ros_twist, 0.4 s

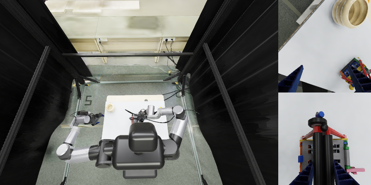R 303 4 176, 1 50 -87, 100 -2 0, 36. L 291 401 211, 23 -28 -93, 71 -61 36, 85. Camera 40 -1 1440, 42 -1 -91, -2 -100 1

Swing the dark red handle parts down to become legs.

right_twist: {linear: {x: -0.001, y: 0.000, z: 0.030}, angular: {x: 0.00, y: 0.00, z: 0.00}}
right_gripper: {position: 0.000}
left_twist: {linear: {x: 0.000, y: 0.000, z: 0.000}, angular: {x: 0.00, y: 0.00, z: 0.00}}
left_gripper: {position: 0.085}
